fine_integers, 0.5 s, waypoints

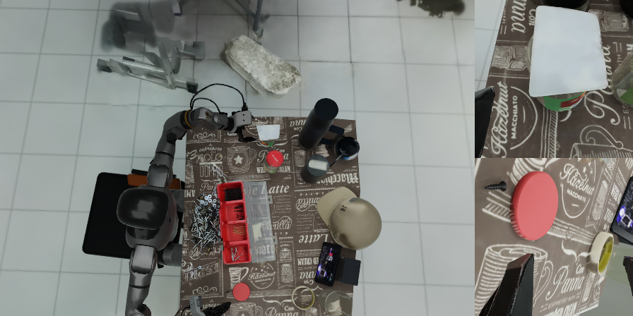R 267 -265 86, 65 53 -54, 42 34 84, 48. L 291 371 183, 77 16 -61, 21 -98 0, 81. Camera 296 -77 1476, -4 25 -97, 99 12 -1
26726,-26524,8597,10462,22142,12085,4809,29075,37138,18272,-27319,-2856,-13355,8099

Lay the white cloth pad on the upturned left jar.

done
